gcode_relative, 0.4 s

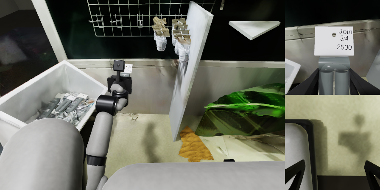R 189 -301 280, 14 -9 -99, 1 -100 9, 89. L 585 156 591, 94 -12 -31, -14 -99 -5, 42. Base. Camera 64 64 1012, 70 1 -72, -1 -100 -2

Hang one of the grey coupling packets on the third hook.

T2 G91 G1 X36.2 Y-52.1 Z97.3 A-3.5 B-13.1 C3.4 S0.0
